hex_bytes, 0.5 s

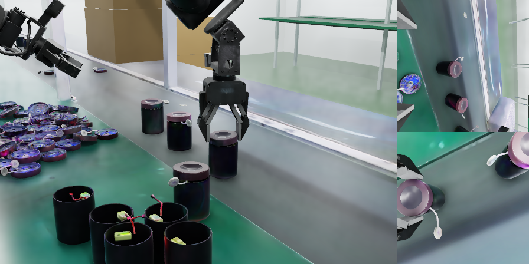R 51 288 894, 0 100 0, 99 0 14, 61. L -303 205 1175, 79 59 15, 20 -2 -98, 107. Camera 364, 0 30 95, 100 0 0

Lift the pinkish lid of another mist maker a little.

7FF80174B80080080086A800800800800800800000
